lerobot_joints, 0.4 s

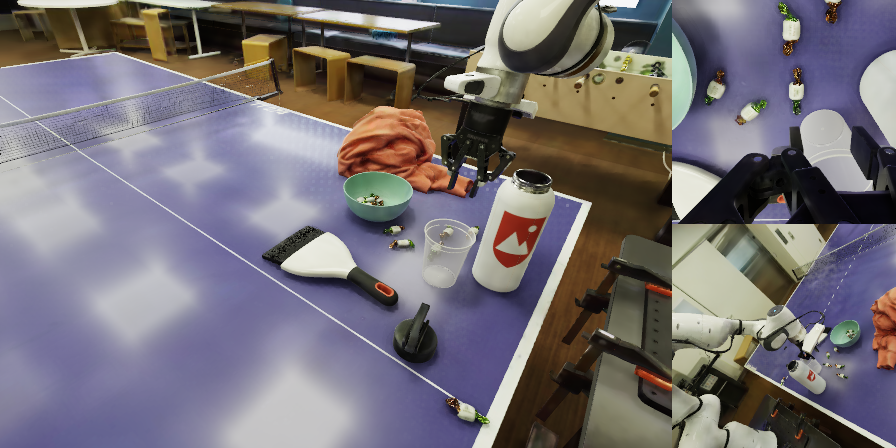R joints -36 15 25 -136 9 148 -108, 499 -64 156, 2 20 -98, -100 5 -1, 41. Camera 328 588 506, 48 -65 -58, -79 -61 2
{"j1.pos": -36.4, "j2.pos": 15.5, "j3.pos": 24.8, "j4.pos": -136.0, "j5.pos": 8.6, "j6.pos": 148.1, "j7.pos": -108.2, "grip.pos": 47}

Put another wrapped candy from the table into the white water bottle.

{"j1.pos": -33.3, "j2.pos": 29.8, "j3.pos": 21.9, "j4.pos": -130.7, "j5.pos": 5.2, "j6.pos": 154.8, "j7.pos": -107.4, "grip.pos": 47}
